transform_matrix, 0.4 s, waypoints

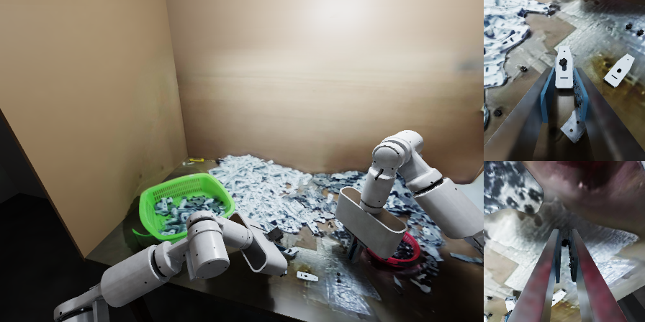R 454 -292 35, 0 -1 -100, -91 -40 0, 7. L 471 -106 29, 32 -62 -72, -90 -44 -2, 19. Base. Camera 51 6 590, 86 0 -52, -1 -100 -2
right matrix: 0.404 -0.915 -0.001 0.454 -0.915 -0.404 -0.006 -0.292 0.005 0.004 -1.000 0.035; gripper: 0.007
left matrix: 0.311 -0.896 0.317 0.471 -0.652 -0.444 -0.615 -0.106 0.692 -0.015 -0.722 0.029; gripper: 0.019
base: 0.000 0.000 0.000

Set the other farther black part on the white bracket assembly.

right matrix: 0.399 -0.917 0.000 0.481 -0.917 -0.399 -0.003 -0.215 0.003 0.001 -1.000 0.047; gripper: 0.002
left matrix: 0.308 -0.895 0.323 0.472 -0.645 -0.446 -0.621 -0.111 0.700 -0.017 -0.714 0.036; gripper: 0.014
